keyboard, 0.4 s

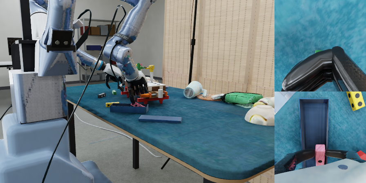R -14 229 992, -16 99 2, 14 0 99, 17, tips -5 98 112, -22 110 142, -25 79 89, -39 79 74, -58 82 68. L -139 231 1399, 1 100 -1, 98 0 21, 44, tips 5 90 127, 24 127 146, 24 77 86, 39 75 74, 56 75 66. Camera 266, 0 18 98, 100 0 0

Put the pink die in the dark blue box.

R> d3 f1 w1 x17 L> x3
